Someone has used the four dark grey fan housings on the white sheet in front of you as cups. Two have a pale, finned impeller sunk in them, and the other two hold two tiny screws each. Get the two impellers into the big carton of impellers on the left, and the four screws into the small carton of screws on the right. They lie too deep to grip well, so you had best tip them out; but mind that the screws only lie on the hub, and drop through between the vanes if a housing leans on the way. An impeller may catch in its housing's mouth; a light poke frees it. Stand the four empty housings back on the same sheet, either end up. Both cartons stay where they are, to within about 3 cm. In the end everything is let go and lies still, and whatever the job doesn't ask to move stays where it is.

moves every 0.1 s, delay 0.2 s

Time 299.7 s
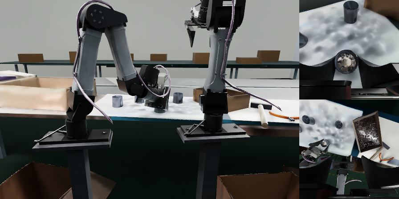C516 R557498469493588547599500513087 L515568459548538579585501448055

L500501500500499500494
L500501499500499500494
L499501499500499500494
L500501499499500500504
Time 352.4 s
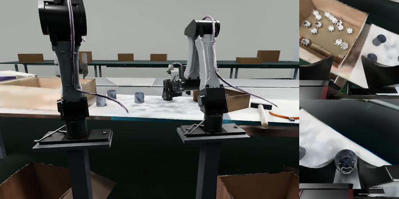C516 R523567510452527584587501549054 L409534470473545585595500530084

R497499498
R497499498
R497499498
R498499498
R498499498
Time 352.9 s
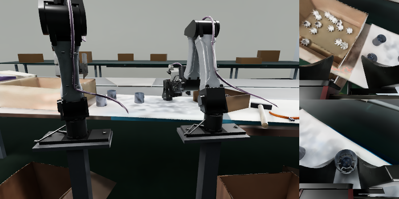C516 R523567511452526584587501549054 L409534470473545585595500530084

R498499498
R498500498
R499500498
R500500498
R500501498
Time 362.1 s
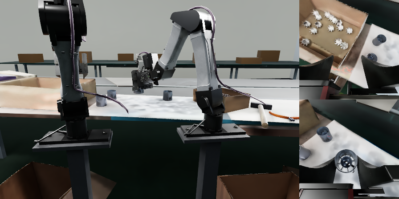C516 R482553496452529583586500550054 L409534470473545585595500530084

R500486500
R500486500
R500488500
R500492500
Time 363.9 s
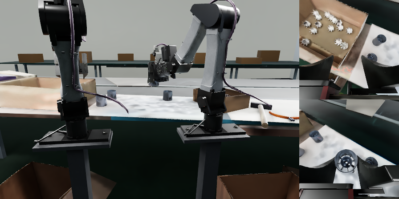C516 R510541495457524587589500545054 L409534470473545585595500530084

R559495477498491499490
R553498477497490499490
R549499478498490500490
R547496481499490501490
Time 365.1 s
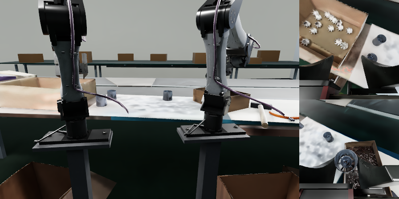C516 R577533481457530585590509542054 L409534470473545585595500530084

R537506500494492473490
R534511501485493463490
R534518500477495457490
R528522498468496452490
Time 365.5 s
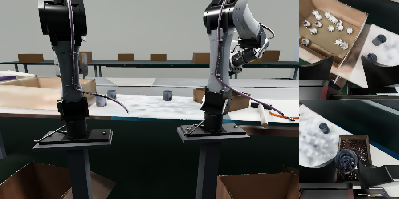C516 R588532478457543579588501548054 L409534470473545585595500530084

R524525495462498450490
R524525491458501447490
R527523488456504446490
R528519486457506446490
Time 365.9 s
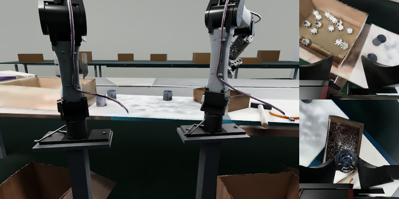C516 R593534479481578560577475558054 L409534470473545585595500530084

R530513485459507446490
R529506486464507449490
R527500488468506452490
R523496490473505457490
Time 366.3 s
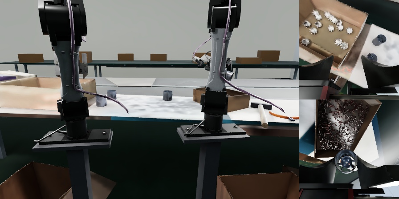C516 R595539477525594523559467574054 L409534470473545585595500530084

R519494493476504460490
R515484496479503464490
R512474498481502467490
R509470501486501472490
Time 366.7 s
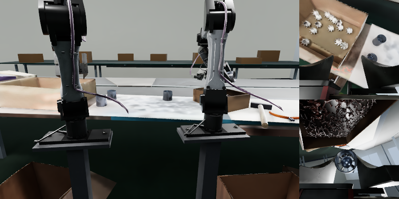C516 R600538474560580496547470583054 L409534470473545585595500530084

R507472504490501475490
R505484505494500482490
R503495506497500488490
R501501505497499492490
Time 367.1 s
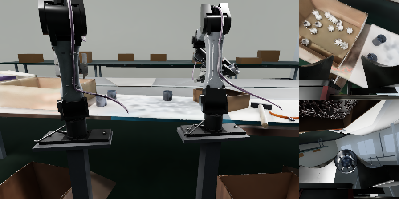C516 R602529472576562483541473587054 L409534470473545585595500530084

R500503505497499494490
R499505505496499495490
R498506504496499496490
R499505503497499497490
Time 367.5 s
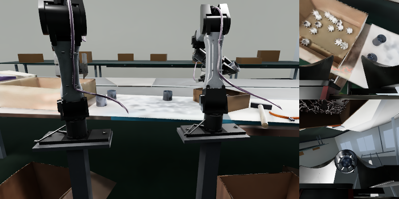C516 R603527473580557483540470587054 L409534470473545585595500530084

R500501501
R500500500
hold
R499502500
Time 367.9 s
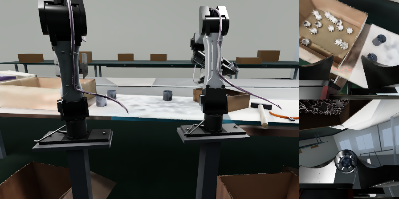C516 R603528474582555483538471588054 L409534470473545585595500530084

R500502500
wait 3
R499511500504500506490
R498520500508500511490
R497528499514500522490
R496526495518499530490
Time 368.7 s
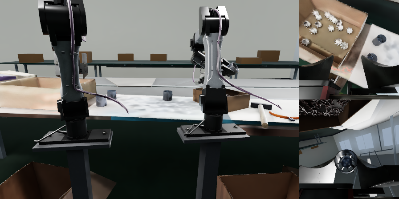C516 R602531476581557486539468586054 L409534470473545585595500530084

R494514496526499539490
R491507497530498545490
R487505501533496550490
R482506505535494553490
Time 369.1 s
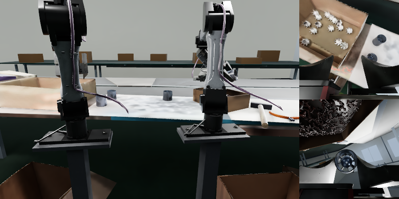C516 R603537475563578499550461578054 L409534470473545585595500530084

R477506508538492555490
R473504512541491555490
R465497515543490555490
R457490518545490555490
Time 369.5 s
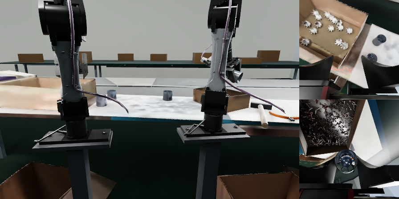C516 R604538474522593530571464560054 L409534470473545585595500530084

R442482520545490553490
R431475520545491551490
R417473518541493547490
R407475514535494545490
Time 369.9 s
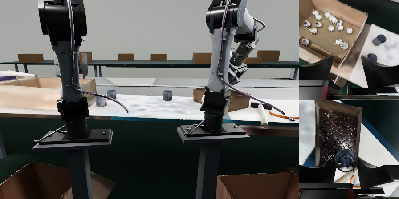C516 R596541478476568569585480549054 L409534470473545585595500530084

R400488506522495539490
R393504500509494536490
R401523496498496529490
R414536497492501521490
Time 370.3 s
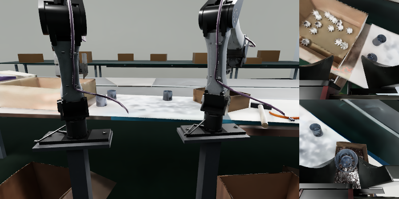C516 R574536487460530587586481546054 L409534470473545585595500530084

R430546500491504514490
R443551503492507509490
R462556502491509506490
R475553500492509504490
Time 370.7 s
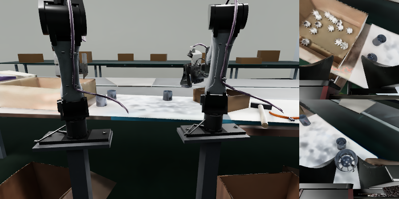C516 R542545488448521583584494554054 L409534470473545585595500530084

R490542499494508503490
R496535497495505502490
R500524496497503502490
R499517495
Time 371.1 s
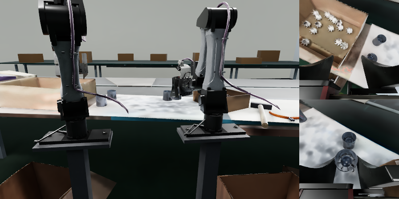C516 R533562490454525585588499548054 L409534470473545585595500530084

R498510494
R497505494
R497502494
R497501494
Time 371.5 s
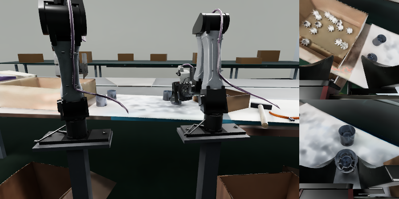C516 R533567490455526586589500546054 L409534470473545585595500530084

R497501494
R497501493
R497501493
R497501494
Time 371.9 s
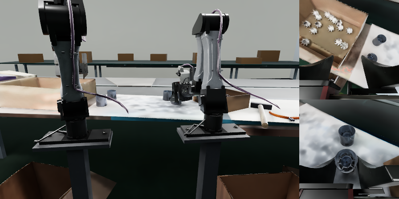C516 R533567490456525586589500546054 L409534470473545585595500530084

R498501496
R498501497
R498501497
R498501497
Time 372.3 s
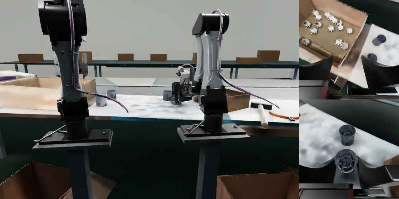C516 R533567489455525586589500546054 L409534470473545585595500530084

R498501497
R499501498
R499501498
hold
hold
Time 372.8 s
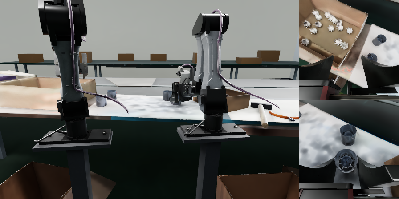C516 R533567489454525586588500547054 L409534470473545585595500530084

hold
hold
R500500500499500500532
R500500500499500499532
R500496503502500499521
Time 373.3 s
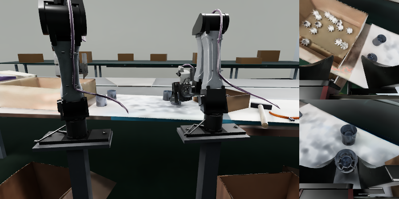C516 R533567488454526585588502547058 L409534470473545585595500530084

R502493506504501499500
R502493506504501499500
R502495505503501499500
R502494504
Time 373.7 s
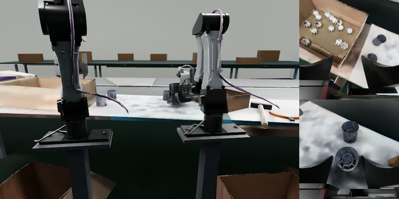C516 R532568487453527584588503548085 L409534470473545585595500530084

R501491504
R501483504
R501477504
R501464506503501499500
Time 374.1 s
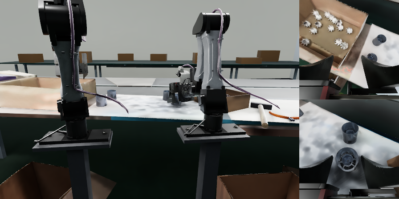C516 R532567487453527584588503548085 L409534470473545585595500530084

R501456508504501499500
R501443511507500500500
R501437512507500500500
R504451503507500500500
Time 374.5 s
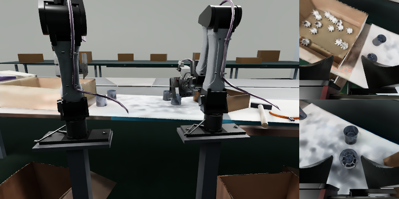C516 R532559486454531583588504547085 L409534470473545585595500530084

R509465496507501500500
R510484492504500499500
R509497491
R506504493
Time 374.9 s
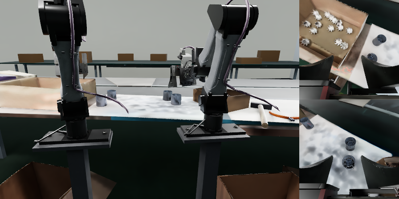C516 R534545485454525585588502547085 L409534470473545585595500530084

R504507495
R503505497
R503504498
R503504498
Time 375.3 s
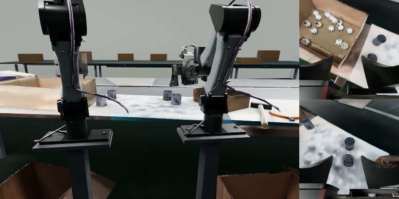C516 R534545484454525585588501547085 L409534470473545585595500530084

R503504498
R502504498
R501502498
hold
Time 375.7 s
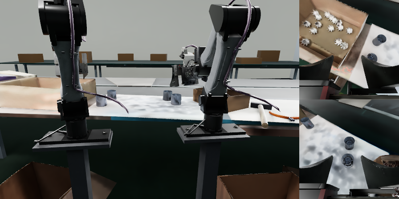C516 R535545483454525585588501548085 L409534470473545585595500530084

hold
hold
hold
hold
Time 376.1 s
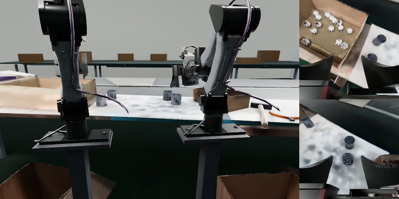C516 R535546483454526585588501548085 L409534470473545585595500530084

hold
hold
hold
hold
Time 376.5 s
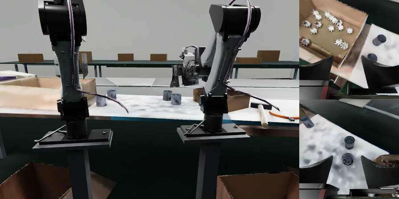C516 R535545483454526585588501548085 L409534470473545585595500530084

hold
hold
hold
hold
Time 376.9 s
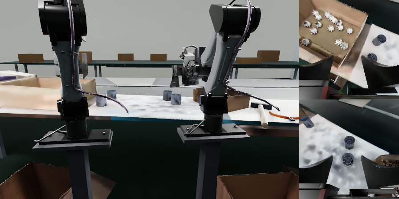C516 R535546483454526585588501548085 L409534470473545585595500530084

hold
hold
hold
hold
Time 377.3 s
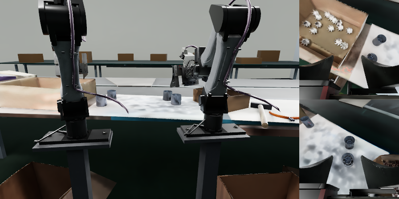C516 R535546483454526585588501548085 L409534470473545585595500530084

done
